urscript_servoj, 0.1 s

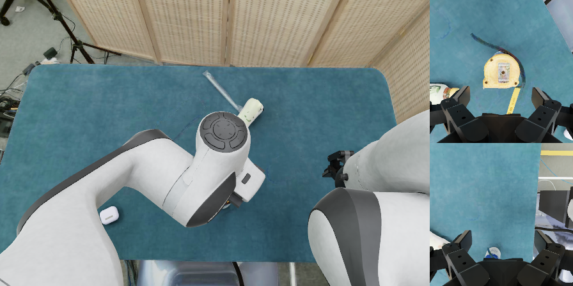R joints -1 -42 0 -154 -1 113 44, 329 -256 317, 1 -2 -100, -100 -1 -1, 85. L joints -10 -4 -26 -141 -2 137 46, 383 -27 191, 1 0 -100, -81 58 0, 85. Camera 228 -19 855, 37 1 -93, 3 -100 0
servoj([-0.0169, -0.7259, 0.0075, -2.6875, -0.0133, 1.9719, 0.7661]) # right
rq_move(0) # right
servoj([-0.1746, -0.0736, -0.4558, -2.4580, -0.0340, 2.3970, 0.8051]) # left
rq_move(0) # left

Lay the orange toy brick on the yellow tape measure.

servoj([-0.1108, -0.0477, -0.3906, -2.4576, -0.0239, 2.4124, 0.8564]) # left
